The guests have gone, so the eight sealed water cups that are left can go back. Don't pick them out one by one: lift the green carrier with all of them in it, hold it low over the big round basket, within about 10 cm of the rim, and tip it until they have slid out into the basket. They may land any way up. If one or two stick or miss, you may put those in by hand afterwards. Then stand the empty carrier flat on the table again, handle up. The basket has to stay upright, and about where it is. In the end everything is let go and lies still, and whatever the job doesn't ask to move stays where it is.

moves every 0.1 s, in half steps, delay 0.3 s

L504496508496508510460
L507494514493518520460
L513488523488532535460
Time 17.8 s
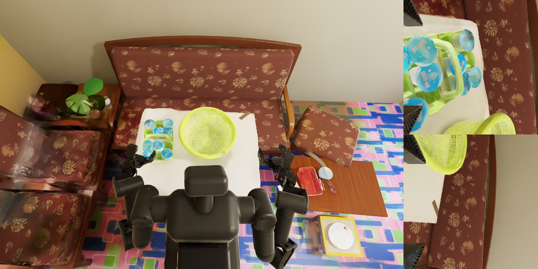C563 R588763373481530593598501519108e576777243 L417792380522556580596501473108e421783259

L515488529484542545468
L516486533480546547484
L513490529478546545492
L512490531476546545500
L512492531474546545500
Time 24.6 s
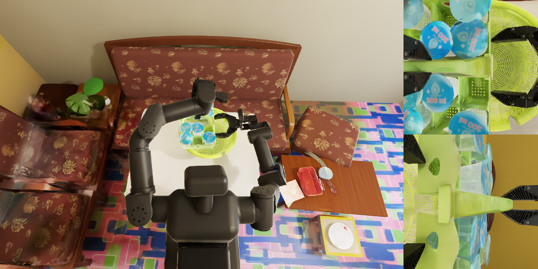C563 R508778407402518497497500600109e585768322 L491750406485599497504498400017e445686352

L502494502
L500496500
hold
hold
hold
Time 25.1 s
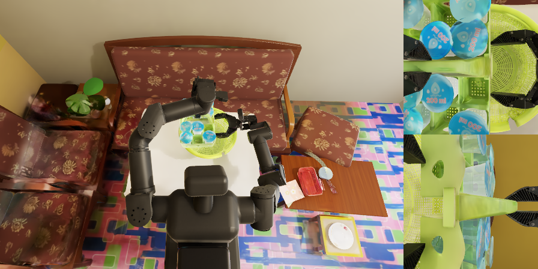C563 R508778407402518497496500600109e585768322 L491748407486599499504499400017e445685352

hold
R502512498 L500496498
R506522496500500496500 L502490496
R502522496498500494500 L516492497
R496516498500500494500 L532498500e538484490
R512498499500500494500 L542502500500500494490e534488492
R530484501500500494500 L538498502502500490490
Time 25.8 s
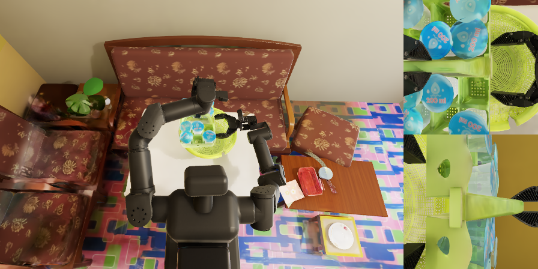C563 R508779407402519496496500600109e585768322 L492747406486599499504500400017e445684351

R556468503 L534498506503498476490
R570460505502500496500 L538500500500500464490
R572452507502500492500 L532504496498500456490
R568450507502500490500 L528504497498500452490
R560448505504500490500 L524506493498502450490
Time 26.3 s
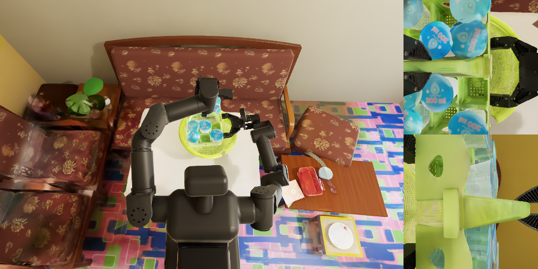C563 R514777407403523496496501600109e589766322 L501746407498600501504501400017e447685351

R554450505504502492500e542458504 L522508493500502450490
R544452504502500492500e540458504 L518510491498502452490
R536454502502500490500 L514514491498502454490
R524460501502500490500 L512514491498504460490
R516464501504500492500 L512514489498504464490
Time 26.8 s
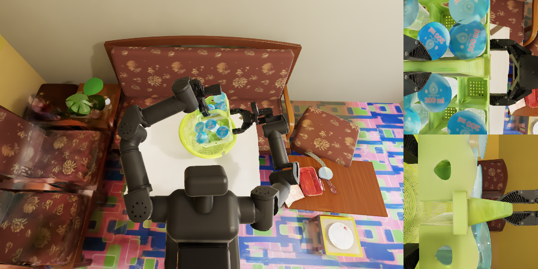C563 R529767408405531496496501600109e598759323 L507745408538592503505501400017e427698354

R510474502 L512512489499504476490
R506480500 L511510487499504484490e478526491
R502486498e512482501 L513504487500504492490
R500488500e510484502 L512502489500504496490
R500492500 L512504489
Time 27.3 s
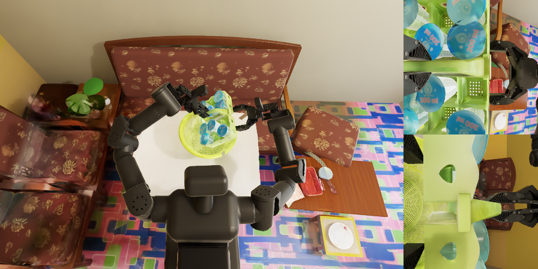C563 R534761408407538497497501600109e602753324 L507748408562578504506500400018e414714352

R500490500 L512504489
R500490500 L512504489
R498492500 L510504490
R498492500 L510504490
R498492500 L510502490
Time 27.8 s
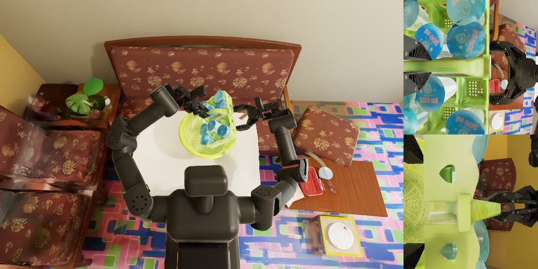C563 R534760408407538497497501600109e604751324 L507748408563577504506500400018e412716351

R502482500502498498500 L512506489499504486490
R504472498502498494500 L511510487499504474490
R500466500502500492500 L509518488500504464490
R498466498502500492500 L509522486500504458490
R492468496504498492500 L509530484500504454490
R488472497504498490500e512468507 L511532483500504454490
R484478497502498490500e512468509 L511534483498504456490
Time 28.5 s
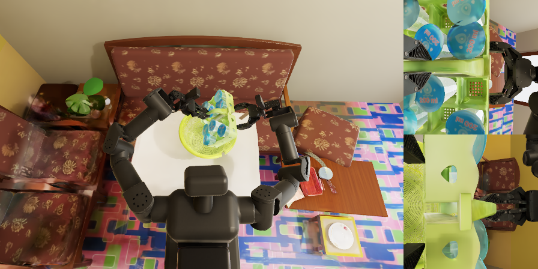C563 R536756408409542497497501600109e605748325 L508750408576564505506501400018e406725346

R482480497502498492500 L511532483498504456490
R476480497502498494500 L511528481498504458490e504580458
R476480497504498494500 L511522481498504462490e514574461
R474478499504498492500 L511516483498504462490
R472478497502498492500 L511512485500504462490
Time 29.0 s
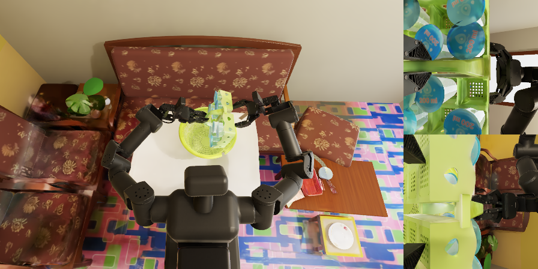C563 R534752407413549497497501600109e607742327 L507757408594533506506501400018e399745335

R470482497502498492500 L509512486498504466490
R470486497502498492500e497476514 L509506488498504468490
R468490498502498492500e495476514 L507506488499504474490
R470488497502498492500 L507502488501502476490
R470490497500498492500 L505502488499504482490
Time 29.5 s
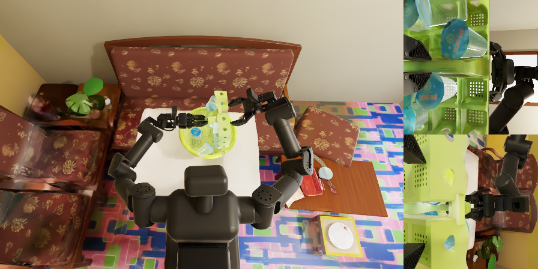C563 R529748407417555497497501600109e605738330 L507762408600505506506500400018e403759328

R468490498500498492500 L505504488497504486490
R470492497502498492500 L505500488499504488490
R472494497502498494500 L505502488500502490490
R478498499 L506502490498502492490
R484500499500500496500 L506502490498502494490
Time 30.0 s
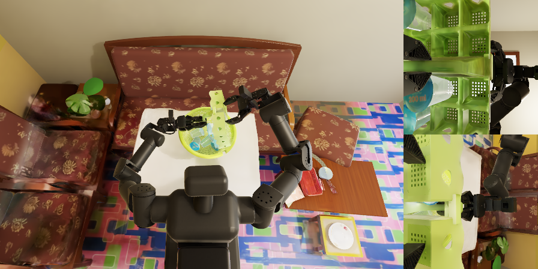C563 R523744407420561497496500600109e603734334 L505764408599491505505501400017e407765325

R492506498 L508504490
R496510500 L510504490
R498512500 L510506492
R498512500 L510506492
R498512500 L510506492
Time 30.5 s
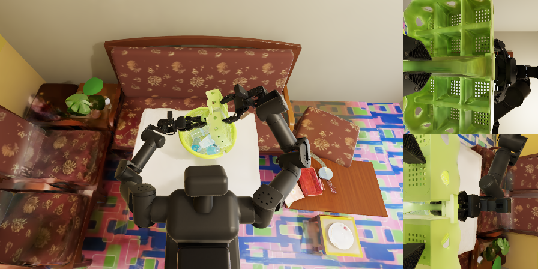C563 R519741406422562497496499600109e602732336 L505763407599487505505501400017e408766325

R498512500 L508504492
R500512500 L508504492
R500512500 L508504492
R500512500 L508504492
R514512501498500500500 L510496490496504508490
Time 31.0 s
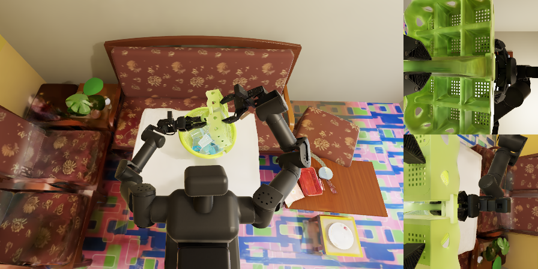C563 R519741407422562497496499600109e602732336 L505763407599487505505501400017e408765325

R530510503498500502500 L510488492497502520490
R546510502496502506500 L508472492498502538490
R556512501496502508500 L504462490497504552490
R554526503496502510500 L496450490497504568490
R550538506497502512500 L490446490498502578490
R560534499497502514500 L470442491500502584490
R576520494497502514500 L456444492498504586490e538350576
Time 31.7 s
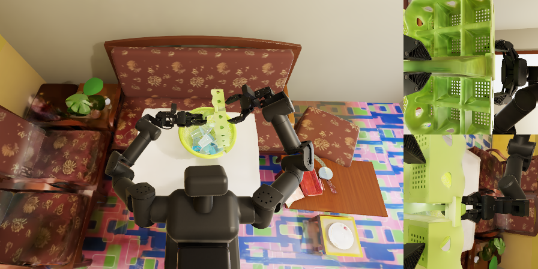C563 R527742407419558497495499600109e605733332 L505758407598518505505499400017e401752330

R586512492496504510500e536496460 L432458495498502586490e547346560
R584512488496504508500e534492460 L418470496498500586490
R575514486498504504500 L384492500498498584490
R565514485496502504500 L368502500498498582490
R549510488 L350520501496496576490
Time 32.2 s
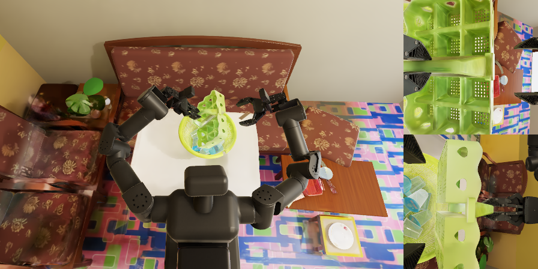C563 R542744405412547496495499600109e611737325 L493746406560580502503500400017e404717346

R538510494 L348526497495496568490
R520508497 L346538497497496558490
R512508499e512486489 L348544495496496550490
R506508500e512486491 L357564493494496536490e467484472
R508510502 L367578490495496524490e459498472
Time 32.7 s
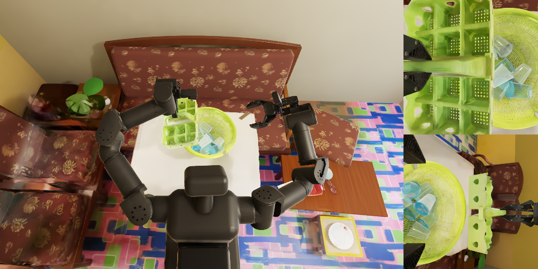C563 R554745402411545496495500600109e615736319 L460747406499600501503501400017e408691344

R506508502 L393604491497496516490
R506508502 L419626490496496510490
R504506500 L455642486492498504490
R502506500 L473642485494498502490
L487624487
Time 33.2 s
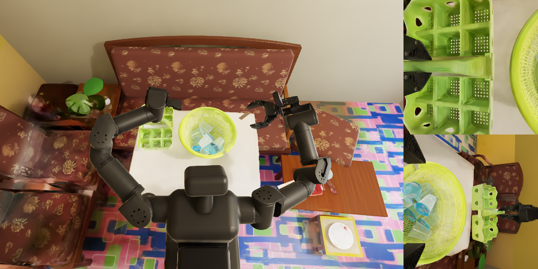C563 R554745402411545496495500600109e617734319 L430763406475597502503503400017e401690339

Re508486494 L493606486494496500490
Re508484494 L496578490
R504500500 L494560490
L494534490
L494518490
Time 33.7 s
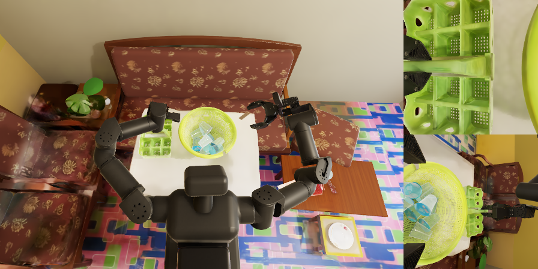C563 R554746402411545496496501600109e617733318 L426790406474597500503501400017e399703342

L494510492
L494510492
L494510492
L494510492
L496508494
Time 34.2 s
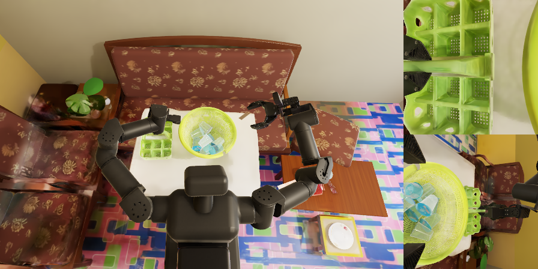C563 R555746402411545496496501600109e617732318 L426795405475597500503501400017e399706343

L496506494
L498504496
hold
hold
hold
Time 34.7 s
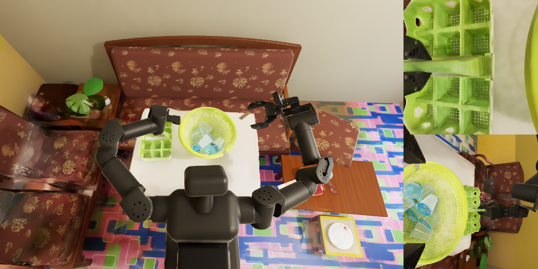C563 R555746402411545496496500600109e618732318 L426796405474597499504500400017e399707343

hold
L500518500
L502534500
L504540500
L506534500
L504522502
L502514502
L502504504
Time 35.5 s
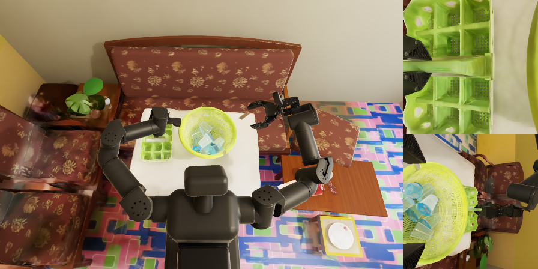C563 R555746402411545496496500600109e618732318 L426802404474596498504500400017e400710344

L502502502
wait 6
L502502502500502500540
L502502502500502500540
L502502500500500500535
L502502500500500500516
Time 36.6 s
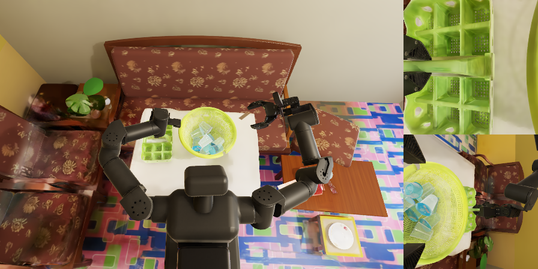C563 R555746402411545496496500600109e618732318 L426805404474597498505500400019e401711344

L502500500500500500505
hold
hold
hold
L506476500
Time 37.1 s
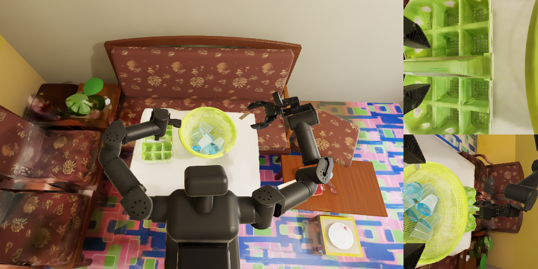C563 R555746402411545496496500600109e618732318 L426805405474596499504500400056e401711344

L514452499
L520422505
L524408505
L520420505
L514440503
L506470500
L500490502
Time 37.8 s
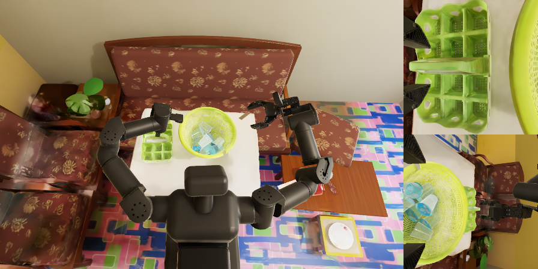C563 R555746402411545496496500600109e618732318 L431790405474597498504499400056e402704344

hold
hold
hold
hold
hold
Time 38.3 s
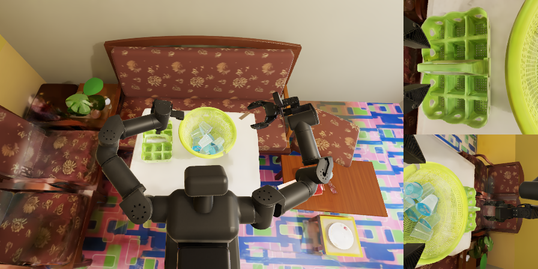C563 R555746402411545496496500600109e618732318 L432784405474597499504500400056e402700344

hold
hold
hold
hold
hold
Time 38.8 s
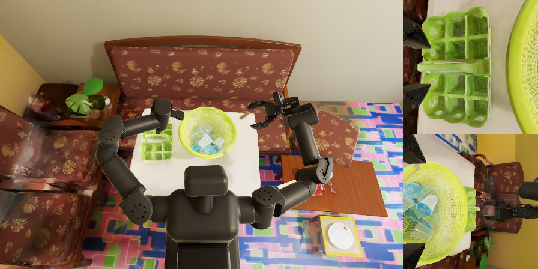C563 R555746402411545496496500600109e618732318 L432784405474597499504500400056e402700344

hold
hold
hold
hold
hold
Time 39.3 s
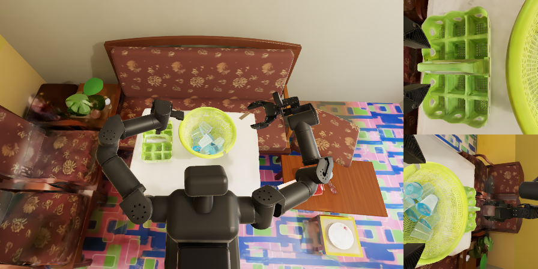C563 R555746402411545496496500600109e618732318 L432784405474597499504500400056e402700344

done
